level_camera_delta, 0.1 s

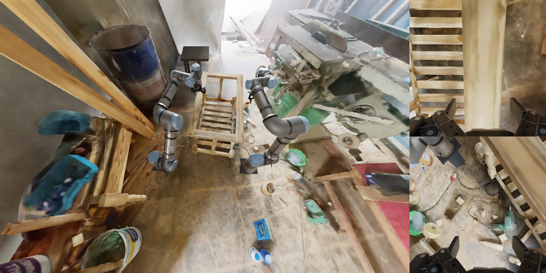R 492 853 835, 8 97 -22, -74 21 64, 87. L -69 865 991, 4 100 6, -99 3 15, 87. Camera 1390, -1 87 49, 100 1 0

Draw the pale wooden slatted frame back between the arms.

R486492511502492502501 L500500500500500500499
